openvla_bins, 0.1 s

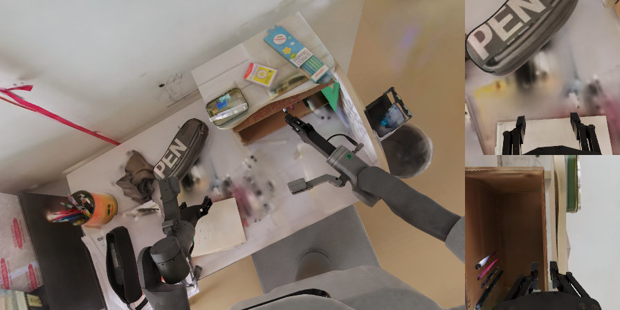R 146 -91 785, -69 -64 33, -25 -22 -94, 17. L -105 135 864, 9 -32 94, 94 -27 -18, 63. Camera 883, -24 -21 -95

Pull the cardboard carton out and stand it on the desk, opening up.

126 125 128 129 127 128 36 129 128 131 127 128 128 218
